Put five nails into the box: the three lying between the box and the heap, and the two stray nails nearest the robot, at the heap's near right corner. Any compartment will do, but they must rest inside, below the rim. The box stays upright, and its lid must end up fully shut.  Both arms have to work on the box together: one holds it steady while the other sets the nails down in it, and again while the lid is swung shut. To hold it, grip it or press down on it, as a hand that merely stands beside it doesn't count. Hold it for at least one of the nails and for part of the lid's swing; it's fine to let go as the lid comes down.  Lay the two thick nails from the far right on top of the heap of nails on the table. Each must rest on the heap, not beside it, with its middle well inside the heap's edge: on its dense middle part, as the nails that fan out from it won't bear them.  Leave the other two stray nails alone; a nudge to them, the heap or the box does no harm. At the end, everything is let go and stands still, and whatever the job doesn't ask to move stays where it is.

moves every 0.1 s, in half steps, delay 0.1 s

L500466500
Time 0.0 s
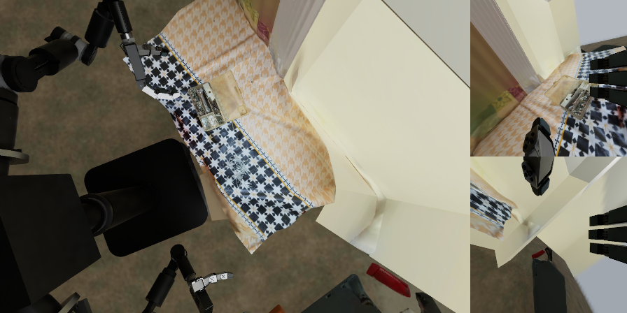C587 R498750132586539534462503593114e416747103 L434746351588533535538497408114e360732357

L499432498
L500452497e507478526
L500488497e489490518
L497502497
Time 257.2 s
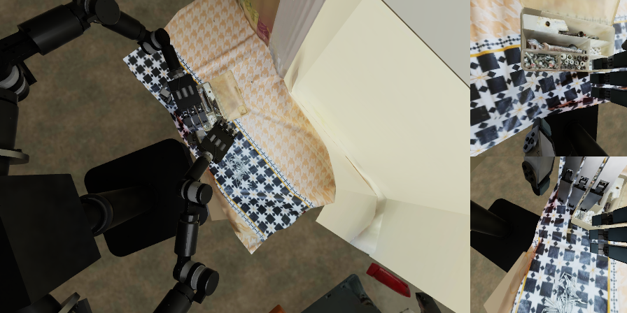C587 R463770279443580481422440483114e459713164 L438785318475596516583529453114e389686372

L500506500
L500506500
L500504500
L499502498
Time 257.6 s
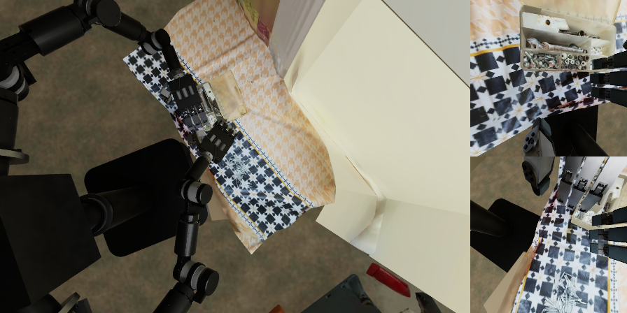C587 R463770279443580481422440483114e459713164 L438786317476596515583529453114e389687371

L498504501
L498504501
L500504500
hold
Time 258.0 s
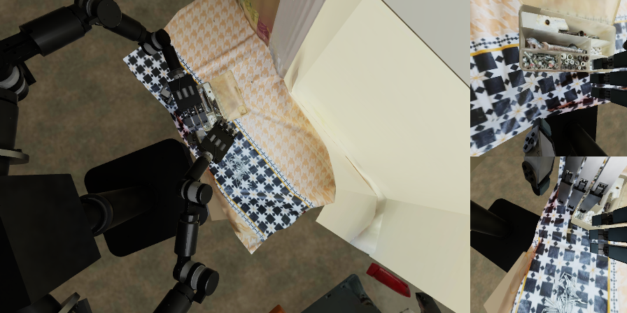C587 R463770279443580481422440483114e459713164 L438786317476596515584528453114e390688371

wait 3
L498500501
L498500504
L498500504
L498500504
L498500504
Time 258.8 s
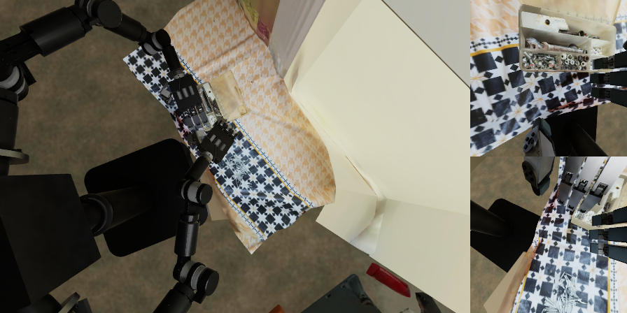C587 R463770279443580481422440483114e459713164 L438786317476596515583528453114e390688371

L498500504
hold
L498500504
hold
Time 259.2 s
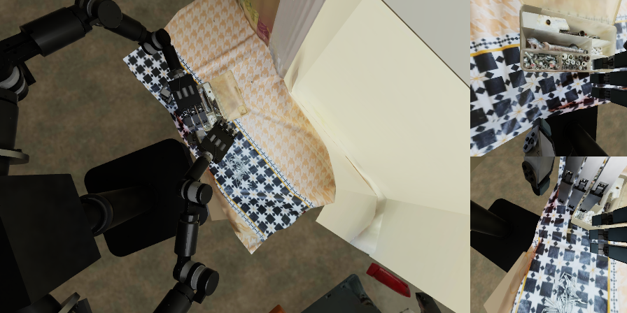C587 R463770279443580481422440483114e459713164 L438786318476596515583528453114e390688371

L500500503
L500500503
hold
hold
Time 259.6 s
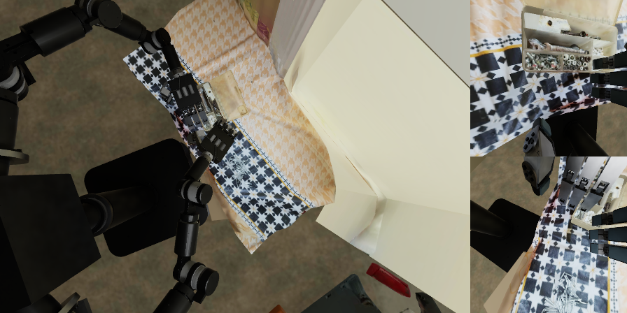C587 R463770279443580481422440483114e459713164 L438786319476596515583528453114e389688371

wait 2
L501494502
L503488503500498500500
L498484501
L499480498
L497468503
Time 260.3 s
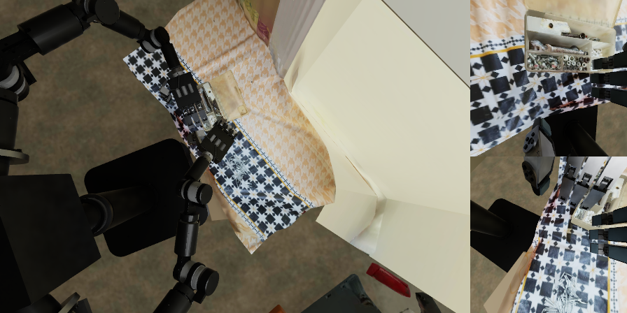C587 R463770279443580481422440483114e459713164 L437784319475596515584529453114e388685373

L498456507
L499468508
L501484507
L500492503
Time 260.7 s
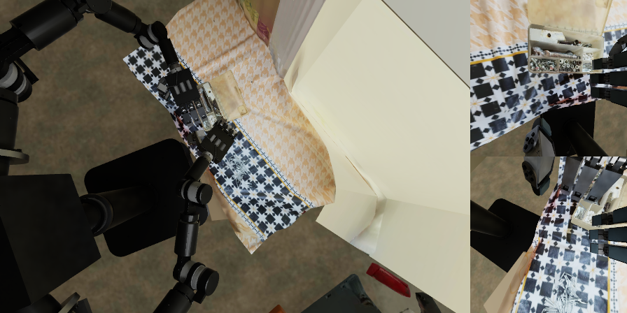C587 R463770279443580481422440483114e459713164 L437777320476596515584529453114e387680376

hold
hold
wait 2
R503500495 L505502490
R503500492 L508504482
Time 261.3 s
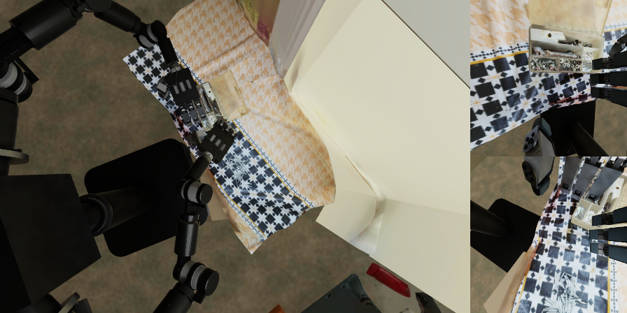C587 R463770279443580481422440483114e459713163 L437777320475596515584529454114e386680376

R503502492 L508504482
R502502493 L507508486
R505500493 L505512490
R503500495 L505512490
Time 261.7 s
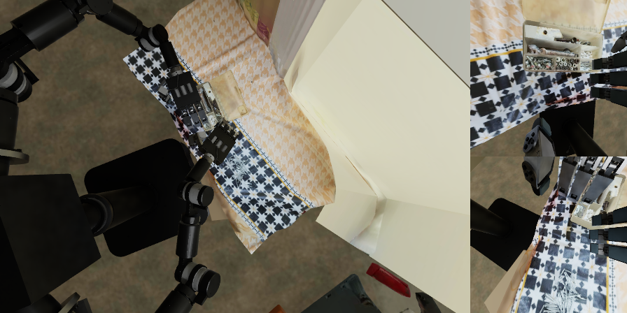C587 R465769278444580481421441483114e460714162 L438778317475596515584529453114e388681375

R502500496 L503512492
L502510493
L502508496
L502510499
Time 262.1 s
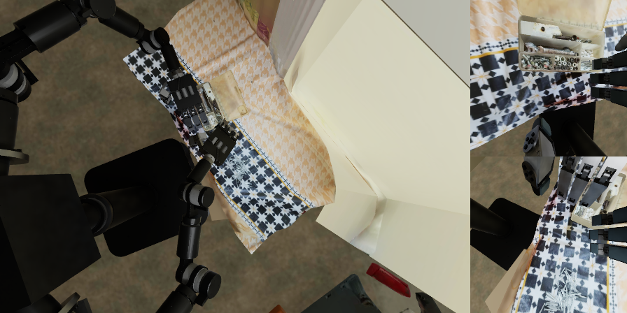C587 R465769277443580481421441483114e461714161 L439781316475596515584529454114e389683373

L500510500
L499508498
L500508497
L502506499
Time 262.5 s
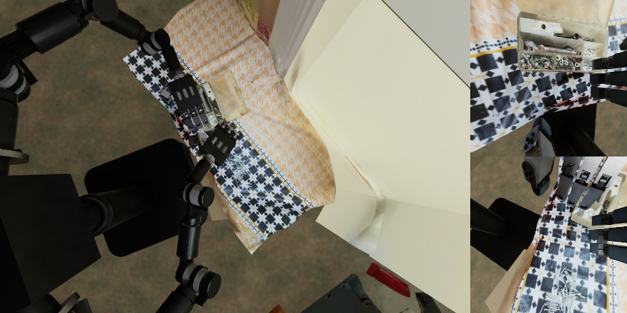C587 R465769277443580481421441483114e461714161 L439783316475596516584529454114e389684372

L500506500
L500506500
L500504500
L500504500
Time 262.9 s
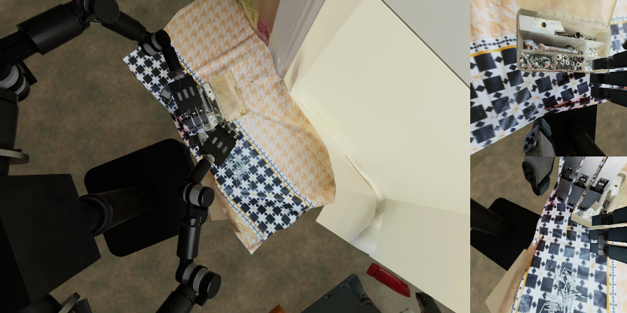C587 R465769277443580481421441483114e461714161 L439784316475596516584530454114e390685372

L500504500
L502504499
L502504499
L500504500
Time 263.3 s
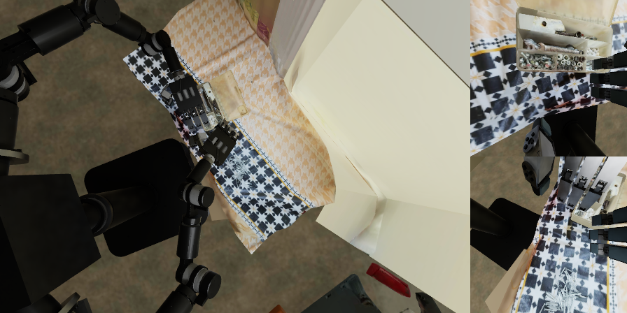C587 R465769277443580481421441483114e461714161 L439785316475596516584530454114e390686371

L500504500
L500504500
L500504500
L498504501
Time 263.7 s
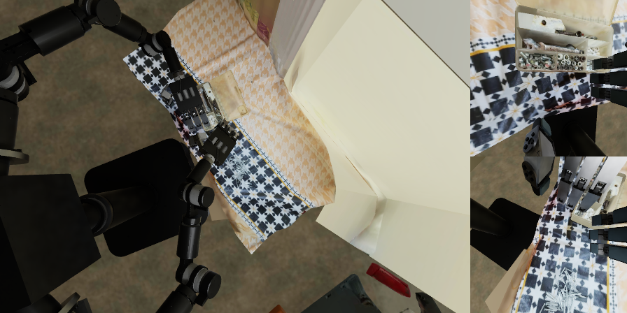C587 R465769277443580481421441483114e461714161 L439786316475596515584529453114e390687371

L498504501
L500504500
hold
hold
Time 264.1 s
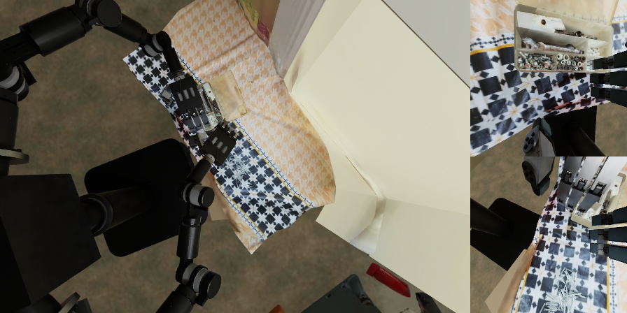C587 R465769277443580481421441483114e461714161 L439786315475596515584529453114e390688371

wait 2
L498500504
L498500507
L497500505
hold
L500500503
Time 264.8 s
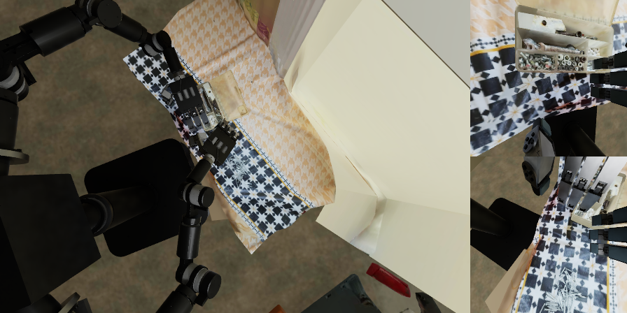C587 R465769277443580481421441483114e461714161 L439786316476596515584528453114e390688371

L500500506
L497500505
L497502505
L498502504
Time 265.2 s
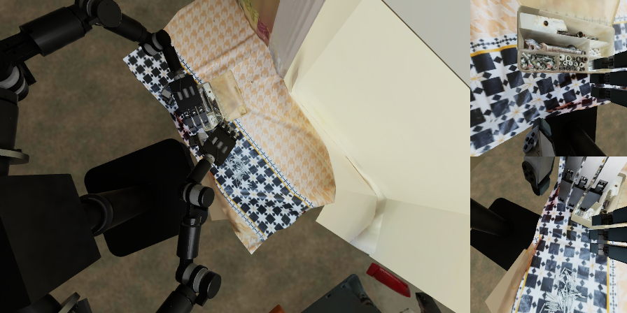C587 R465769277443580481421441483114e461714161 L439786317476596515584528453114e390688371

L497500503
L498500504
L498500504
hold
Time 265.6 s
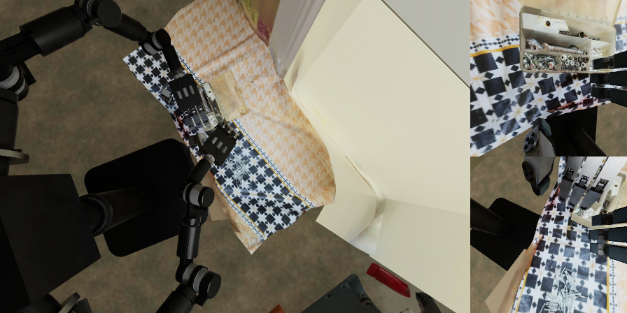C587 R465769277443580481421441483114e461714161 L438786318476596515584528453114e390688371

L497500503
L498500504
L498500504
hold
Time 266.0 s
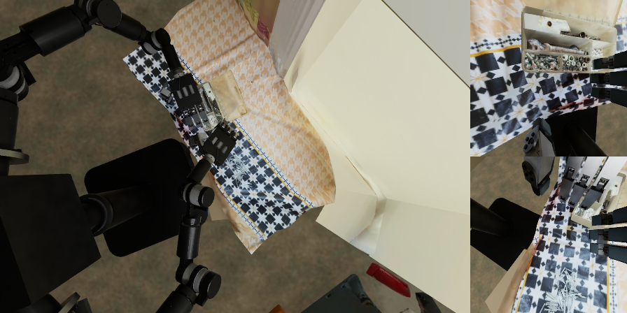C587 R465769277443580481421441483114e461714161 L438786318476596515584528453114e389688371

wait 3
R489502499499504493500 L498504501495500494500
R477506501498506486500 L497506503492500488500
R473508500498504483500 L494506502491500489500
R477506501500502484500 L496504501492500491500
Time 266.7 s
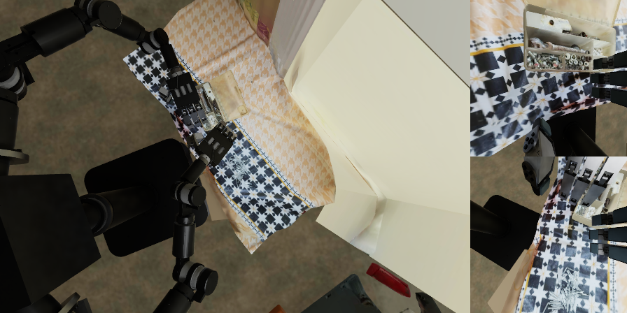C587 R462771277448584482417446486114e457716162 L437787319481597512585523452114e388690371

R477506501500504484500 L496498501
R474506501498504483500 L497492503
R472508501498504483500 L498490504
R477506501499504487500 L498490504
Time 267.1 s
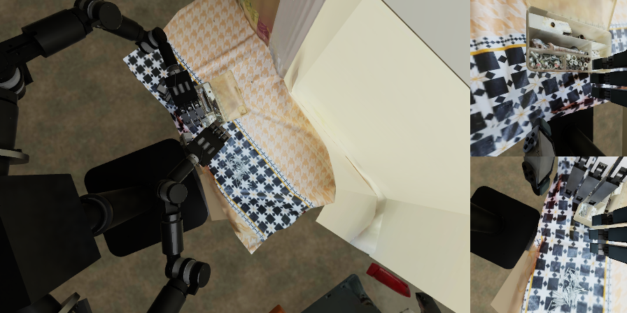C587 R457772277458589483411456489114e450718164 L437787320484598509586519452114e387692371

R477506501498504486500 L498494504
R477506501500504484500 L498498504
R474506501500504484500 L498500504
R477506501500504484500 L498500504
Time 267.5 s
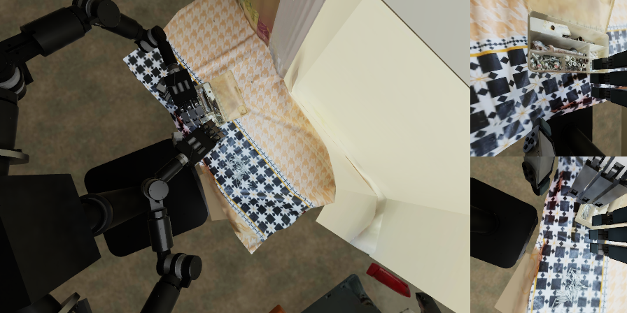C587 R452773277468593484406466492114e443719167 L436786321484598509586518452114e386691372

R487502501501502492500
R496508501
R498514501
R500514500
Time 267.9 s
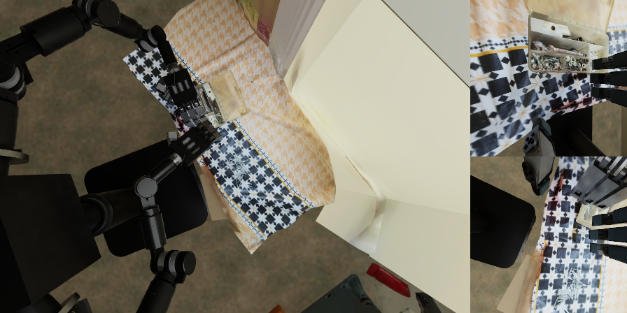C587 R450776278472595484404471494114e438720168 L436785321484598509586518452114e386691372

R499514498
R497512500
R498510501
R498510501
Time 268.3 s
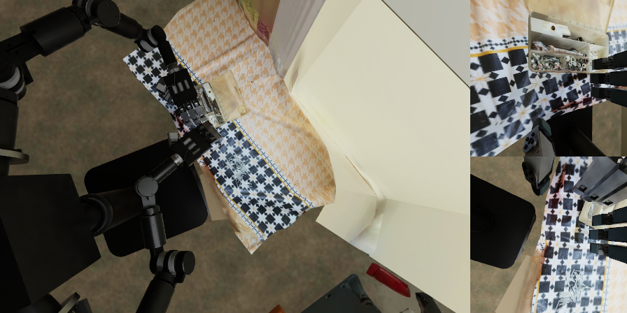C587 R450778277472595484404471494114e437720168 L436785321484598509586518452114e386691372

R500508500
R500508500
R500506500
R500506500
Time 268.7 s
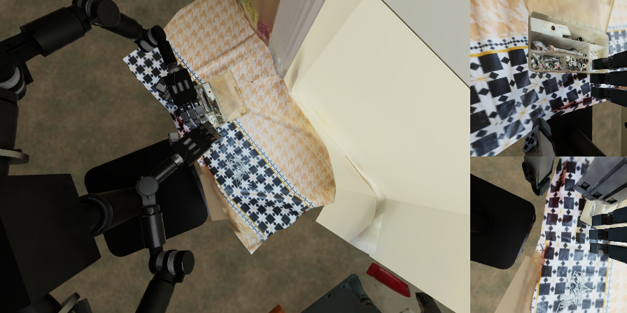C587 R450780277472595484404471494114e437720168 L436785321484598509586518452114e386691372

R498506501
R497506500
R499506498
R500506500
